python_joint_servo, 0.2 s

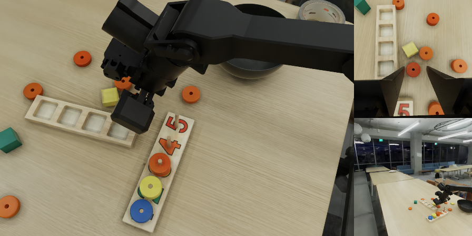R joints -17 142 128 -48 -1 -3, 564 -173 34, 45 -12 -89, -25 -97 0, 49. Camera 456 129 549, 4 -44 -89, -100 -9 -1
arm.servo_j([-0.305, 2.471, 2.226, -0.844, -0.026, -0.051])
arm.gripper.move(0.049)

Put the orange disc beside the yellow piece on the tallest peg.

arm.servo_j([-0.303, 2.437, 2.187, -0.825, -0.032, -0.061])
arm.gripper.move(0.048)
